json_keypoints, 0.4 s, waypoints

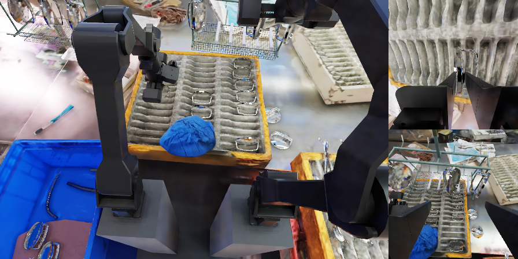R 355 -157 478, 75 -1 -66, 0 -100 1, 86. L 448 165 150, 29 0 -96, -96 4 -29, 11. Camera -118 -1 737, 54 3 -84, 6 -100 1
{"right": {"points": [265.2, -156.2, 557.4, 355.1, -104.0, 477.3, 354.7, -210.0, 477.9]}, "left": {"points": [412.7, 165.1, 265.2, 432.8, 165.5, 145.9, 462.7, 164.2, 155.0]}}

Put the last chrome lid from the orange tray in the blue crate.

{"right": {"points": [265.1, -156.2, 557.7, 355.1, -104.0, 477.9, 354.6, -210.0, 478.3]}, "left": {"points": [409.8, 165.4, 287.2, 433.7, 165.6, 169.0, 457.0, 164.7, 176.3]}}
